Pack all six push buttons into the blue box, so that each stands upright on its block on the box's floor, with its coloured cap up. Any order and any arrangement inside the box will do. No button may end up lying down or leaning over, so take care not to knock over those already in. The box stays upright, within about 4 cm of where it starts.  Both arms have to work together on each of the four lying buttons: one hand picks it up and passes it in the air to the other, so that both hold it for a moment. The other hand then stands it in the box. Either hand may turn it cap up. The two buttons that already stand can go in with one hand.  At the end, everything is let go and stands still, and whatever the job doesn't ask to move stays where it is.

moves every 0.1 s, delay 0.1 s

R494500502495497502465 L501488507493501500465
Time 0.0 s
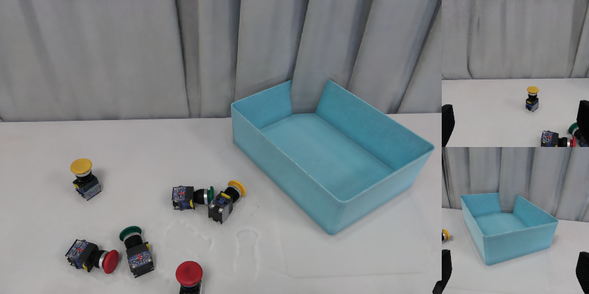C541 R568592302491511599599496510101 L425588301499504600600498501101

R487499504489494505465 L502477515486501500465
R481497508484491506480 L503465524484502501479
R478488510484491508500 L504457530485502501500
R484484508490494507500 L504468523491502501500
R482485510489495507500 L504474525491502501500
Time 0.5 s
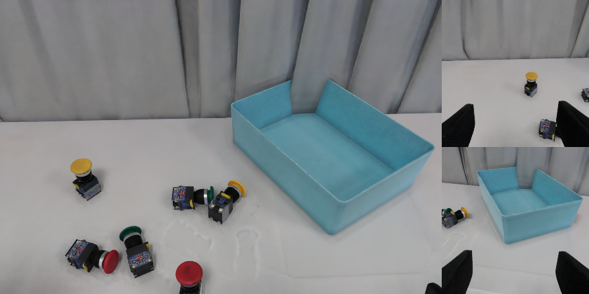C541 R563595303481529594598502519067 L426582308500526597600499500066

R477487513485494506500 L505476530489501500500
R470488518482494506500 L506476537488501500500
R465489520482495505500 L506477541489501500500
R465492520484497502500 L505482542490501500500
R477491516491500500500 L504485528494501499500
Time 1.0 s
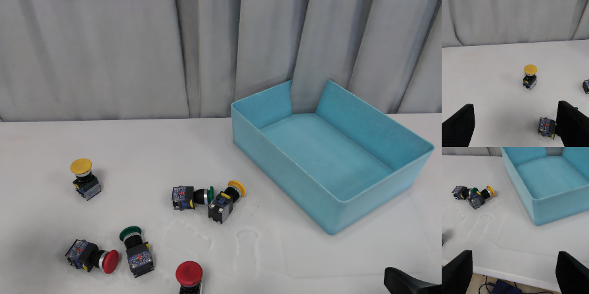C541 R552596308469551580595515527067 L427578321501545589600501499066

R478491517493502499500 L505487528494502499500
R474493518493501498500 L505488531493501499500
R468495520492501497500 L506490538492501500500
R466497519493501497500 L506494539492501500500
R466498519495502496500 L507496539492501500500
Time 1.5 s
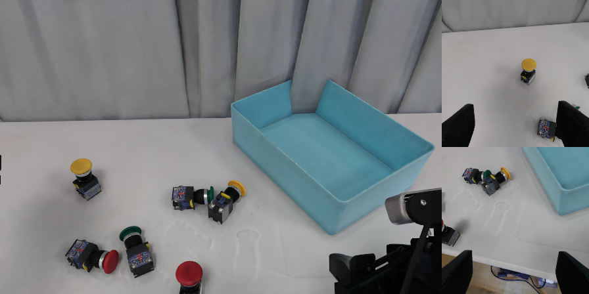C541 R537599313469566569595517526067 L429581337502561579600501497066

R467500517497502495500 L508498538492502500500
R468499516499503495500 L508499536493502499500
R468499515500503495500 L509501534493502499500
R469498514501503495500 L509502533494502499500
R470498513503503495500 L509503532494502499500
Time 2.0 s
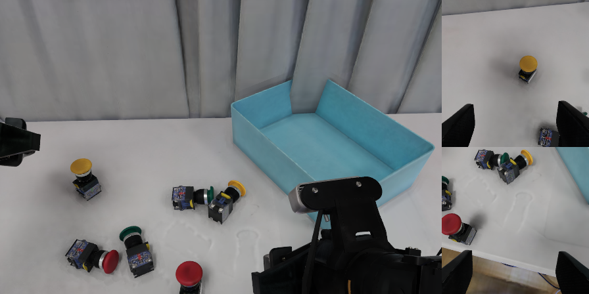C541 R520605317472574562596515526067 L431590352502574567600502495066

R471498512504504495500 L510503530494502499500
R471497511505504496500 L511504528495502499500
R471496510506504496500 L511504526495502499500
R475494510508504497500 L510503523496502499500
R478492510509504497500 L510501521496502499500
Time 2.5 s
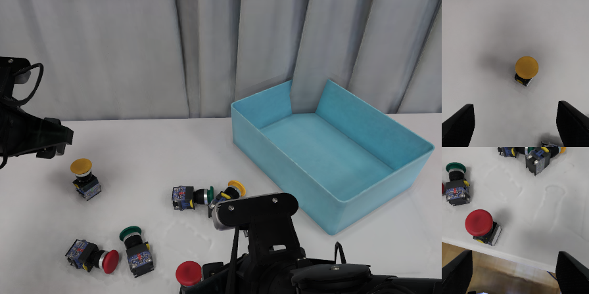C541 R505613316474576559596512527067 L433603364503583556600502493066

R483489510509504498500 L510496517497502499500
R486486511509504498500 L509492514498501499500
R491483512510505498500 L508487511500501499500
R494481513510505499500 L508484508501501499500
R497479514510505499500 L507481506501501499500
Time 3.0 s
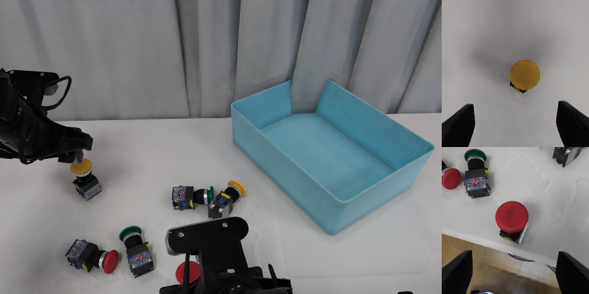C541 R495619314474577558595510529067 L435614371503588548600502491066

R498477514510505499500 L507478505
R499476515511505499500 L506476504
R501475515511505499500 L506474504503501499500
R502474516511505499500 L506473504503501499500
R502473516511505500500 L506473505503501499500
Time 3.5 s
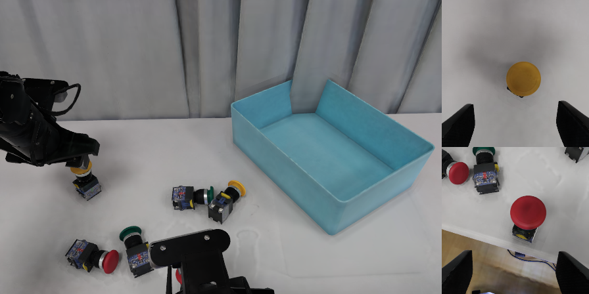C541 R491622312474577558595509530067 L435619373503589545600502491066

R501473516511506500500 L506473504503501498500
R501473516511506500500 L506473503502501498500
R503471517511506500500 L505470501503500498500
R506469518511505500500 L505467500504500498500
R508468518511505500500 L505465500504500499500
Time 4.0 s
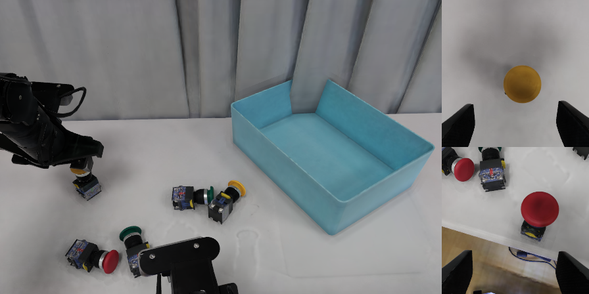C541 R489624311474577559595509530067 L436622374503591542599501490066

R508468518511506500500 L504465500504500499500
R508469518511506500500 L504465500505500499500
R508469518511506500500 L504465500505500498500
R509472516509505500500 L503468500505500499500
R509479513507505499500 L502476501504500499500
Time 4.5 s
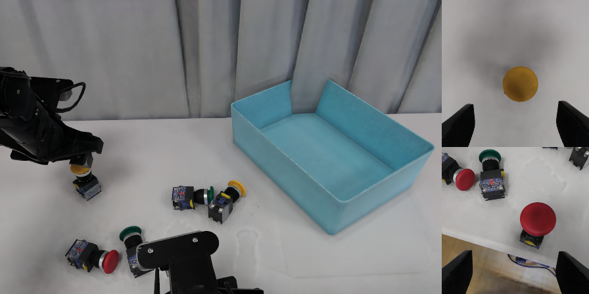C541 R488620313474574562595509529067 L436618374503590543599501490066

R508487509505504498500 L502486500
R507494506503503498500 L501495500
R505498503
R502499501
hold
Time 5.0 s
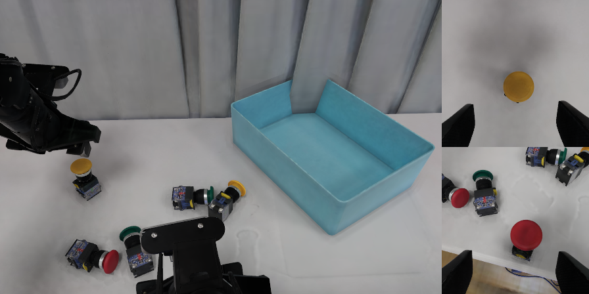C541 R490616316477571567596507526067 L437613374504589546599501490066

hold
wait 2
R500507507499501499500 L501510504499500500500
R500514513499503497500 L502519508498500500500
R500519517499504497500 L502526510497500500500
R500522517498504496500 L503529511497500500500
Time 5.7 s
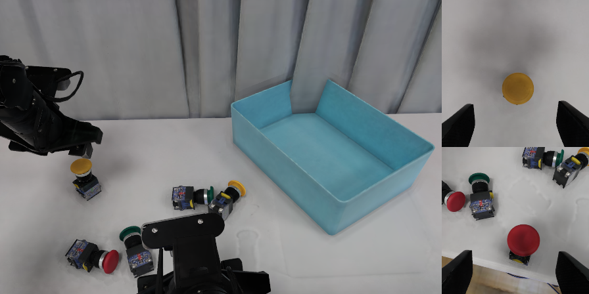C541 R490618319480571567597505524067 L437617375504590544599501490066

R500520515498503497500 L503524511498500500500
R499517513498503498500 L502520510498500500500
R499515510499503498500 L502516509
R498514509 L501514507
R499512508499502499500 L501512506499500500500
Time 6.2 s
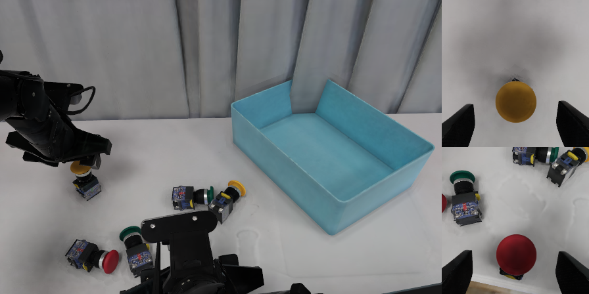C541 R490623323485573567598502520067 L438625378504591540599501490066

R500510508 L501510506
R500509507498502500500 L501509505
R500509506 L501509504
R499510506498502500500 L502509504499500500500
R499510505498502500500 L502509505
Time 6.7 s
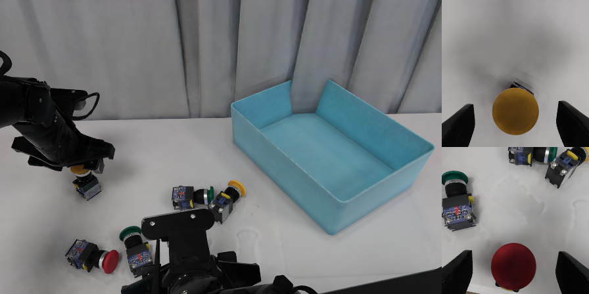C541 R490626326487573567598500518067 L438629380504592539599500490066

R499508504 L501506504
R500506502 L500504502
R500505501 L500502501
R500504500
R500504500
R500504500
R500503500
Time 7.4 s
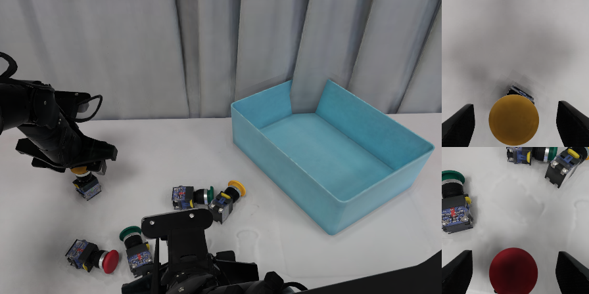C541 R490628328488573567598500517067 L438631380504592539599500490066

R500502500
hold
hold
hold
R500500499500500500460 L500499501500500501460
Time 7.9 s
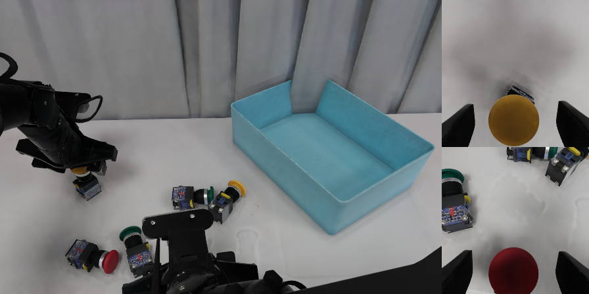C541 R490628328488574566599500517067 L438631380504592539599500490066

R500500500500500500460 L500500501500500500460
R500500500500500500460 L500500500500500500460
R500500500500500500463 L499501499500500501463
R500500500500500500463 L499501499500500501463
R500500500500500500463 L500501499500500501463
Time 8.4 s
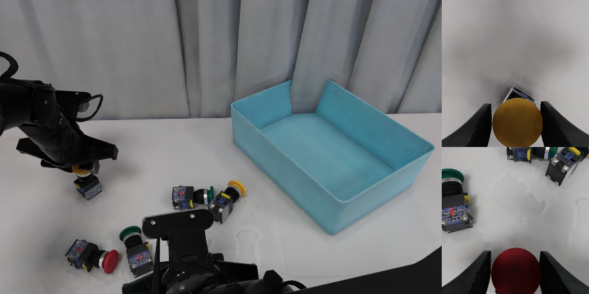C541 R490628328488574566599500517037 L439631381504592539600500490038

hold
hold
R500485500502500503490
R500470500504500507490
R500461499504500509490
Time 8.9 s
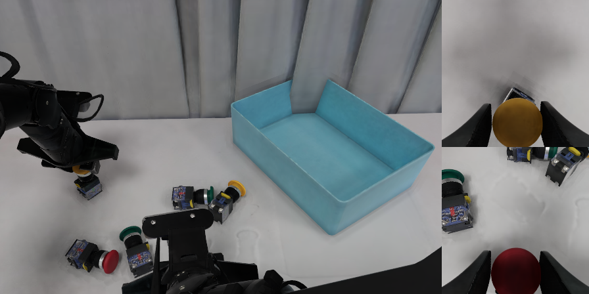C541 R490627328488574567599501517037 L439631381503592539600500490038

R500455502505500510490
R501454505505500510490
R503453507505500510490
R503465505504500507490
R502468511503500505490
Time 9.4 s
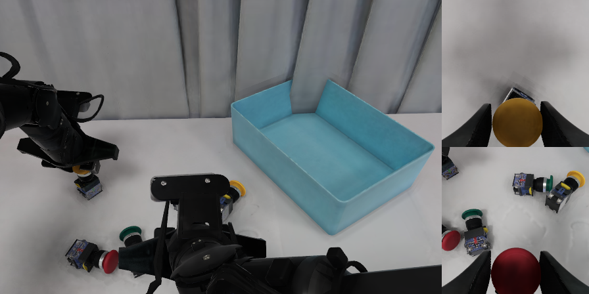C541 R490610329479567571598514515037 L439631381503592539600501490038

R502467519503500504490
R502465522503501504490
R504467527503501503490
R505470531502500502490
R508474536502500501490
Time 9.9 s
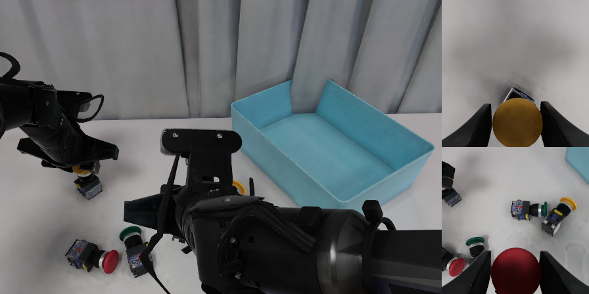C541 R492600338479565573598518512037 L439631381503592539600501490038

R508479538501500500490
R508485539501499499490
R507489539501498498490
R507491536501498498490 L500485499502501499490
R505491532501497499490 L501470499505501499490
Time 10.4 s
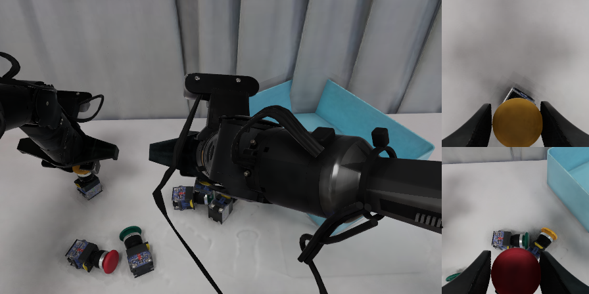C541 R500595356485567573599514507037 L439630381503592539600501490038

R503490527502497500490 L501462500507501499490
R503489527502496501490 L511456503509503499490
R504488529503496502490 L520457504509505499490
R503487526503496502490 L522465503507505499490
R505485529504496503490 L529472503506506499490
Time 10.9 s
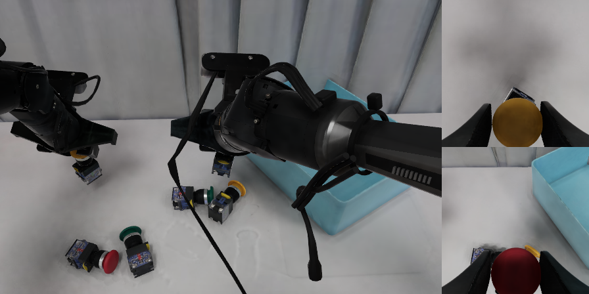C541 R505596365489569571599510506037 L442619380505589546599501488038

R506483533505496503490 L534475504506508499490
R510481538506496503490 L541478505505509499490
R511481539507495503490 L544480504505510499490
R512480539507495503490 L544484503504510499490
R512478539508495503490 L544490501503509499490
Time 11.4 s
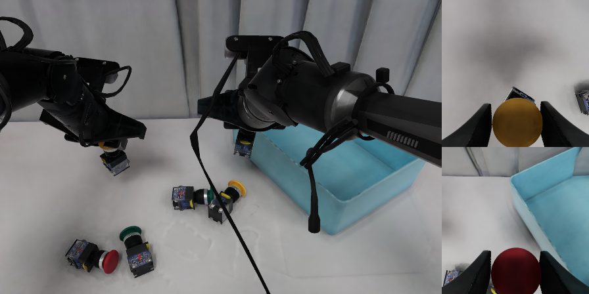C541 R514597378492571570600507505037 L457613379511587548597501477038

R513476539509495504490 L544493500502509499490
R514476538510495504490 L544494499502509499490
R516476537511495504490 L544493498502510499490
R516474537512495504490 L544492496502510499490
R517473538513495504490 L544492495502510499490
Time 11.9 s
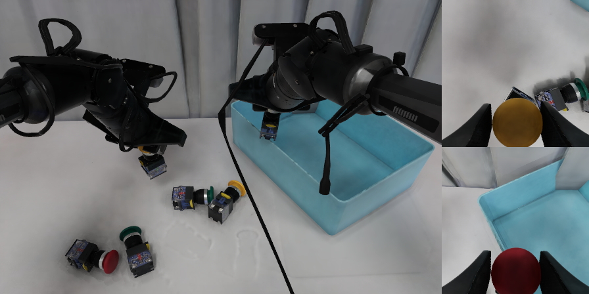C541 R525600391493572569600504507037 L474614377517588545593501464038

R518472538513495504490 L545492493502509499490
R520472537514496504490 L545492492502509498490
R521473536514496503490 L544492491502509498490
R521474535514496503490 L543491490502509498490
R522475535514497503490 L543491489502509498490
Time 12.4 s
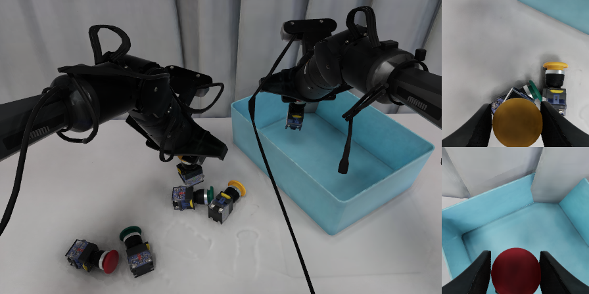C541 R538604402493572569600501509037 L491614372522588542588501453038

R522478534514497503490 L543491487502509498490
R522480533514498503490 L543491486502509498490
R519485531514498503490 L542491485502510498490
R516488529513499503490 L542490484502510498490
R510491525512499503490 L541492482502509498490
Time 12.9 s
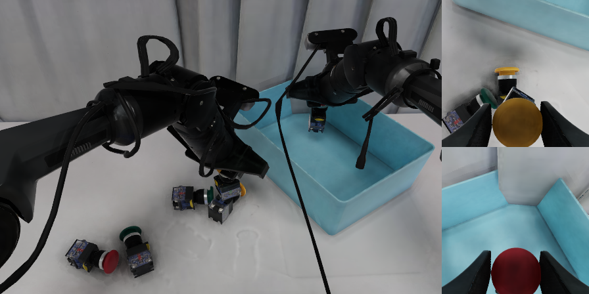C541 R550613410494573568599498511037 L507615364526588539581501442038

R505492523511499503490 L541494481501509498490
R499489520510499504490 L536500483500508499490
R496485519511500505490 L532505485500507499490
R494480518511500505490 L521510492499505500490
R494477517511500505490 L514512498499503500490
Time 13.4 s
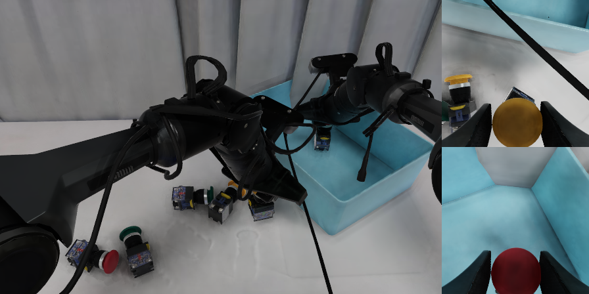C541 R554627412494577563599497513037 L520620356529590534574501433038

R494474518512500504490 L508509502
R494476516511500504490 L506506503500500499490
R494478515510501504490 L506503503500500499490
R494481514509501504490 L507501504
R494484513509500504490 L507499504
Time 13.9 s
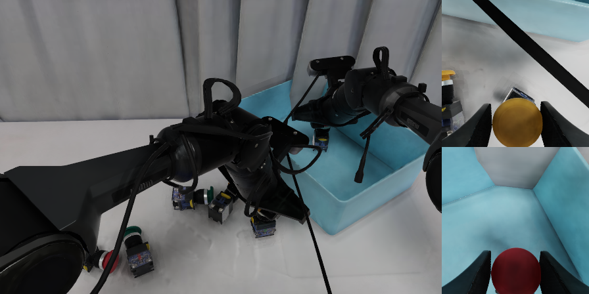C541 R554628414494577564599497513037 L521628355526592530573502432038

R494486511508500504490 L507497504501501498490
R495489510507500504490 L507496504
R495491510507501504490 L507496504
R495491510507500504490 L506497503501500498490
R495491509507501504490 L506500503
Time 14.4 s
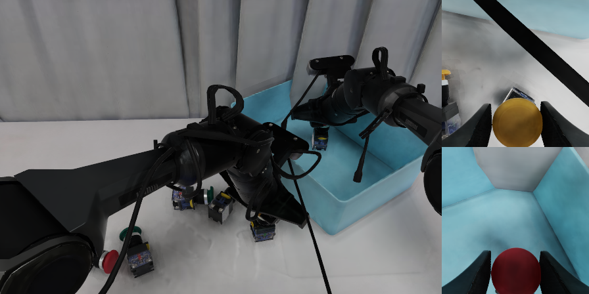C541 R554628414494576564599497513037 L521630355525592529573502432038

R495491509507501504490 L506500503
R495491509506501504490 L506500503
R495491508506500504490 L506499503
R495491508506500504490 L505499502
R495491507506501504490 L505499502
